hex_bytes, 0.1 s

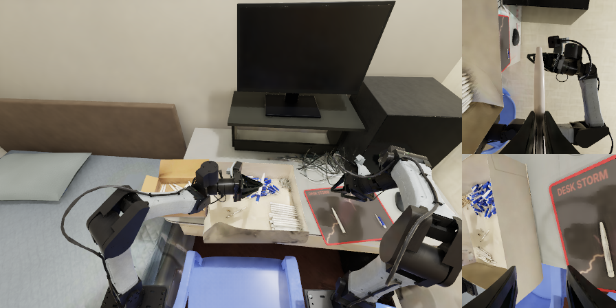R 370 622 404, -47 83 30, 84 53 -15, 47. L 77 584 408, 100 8 6, 7 -99 8, 9. Camera 791, -2 72 70, 100 3 0

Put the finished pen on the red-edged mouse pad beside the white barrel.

79E73F84E8D87F985282D800800800800800800F54
